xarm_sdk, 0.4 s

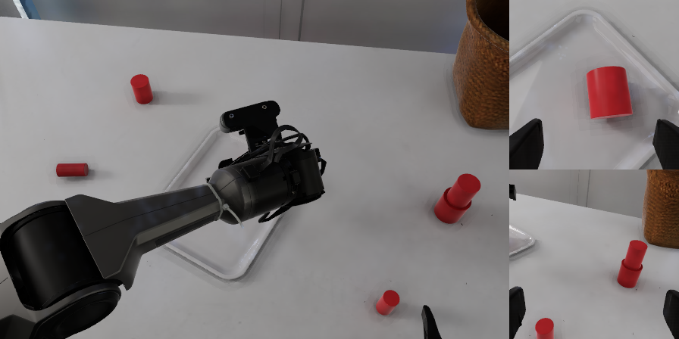R 180 -262 175, 95 18 -27, 22 -97 10, 100. L 394 20 103, 52 26 -81, 43 -90 -1, 76. Camera 0 -29 730, 53 7 -85, 13 -99 0
right.set_servo_cartesian([180.2, -262.3, 175.3, 159.8, -73.3, 32.0])
right.set_gripper_position(850)
left.set_servo_cartesian([394.2, 19.9, 103.2, -179.1, -35.6, 24.7])
left.set_gripper_position(646)

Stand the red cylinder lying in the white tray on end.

left.set_servo_cartesian([402.6, 8.6, 86.4, -180.0, -38.3, 29.8])
left.set_gripper_position(636)
